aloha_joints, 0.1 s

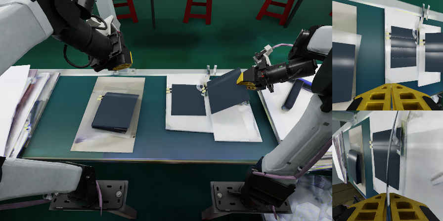R joints -25 108 77 -70 -53 -25, 337 -244 125, 24 77 -59, 1 -61 -79, 3. L joints -10 75 76 -60 20 -22, 298 118 239, 40 -43 -81, 1 -88 47, 0. Camera -84 -1 553, 58 2 -82, 2 -100 -1
[-0.179, 1.316, 1.323, -1.051, 0.356, -0.389, 0.00, -0.439, 1.892, 1.347, -1.218, -0.925, -0.428, 0.03]

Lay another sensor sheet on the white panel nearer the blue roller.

[-0.179, 1.316, 1.322, -1.051, 0.356, -0.389, 0.00, -0.492, 1.943, 1.409, -1.383, -0.936, -0.552, 0.00]
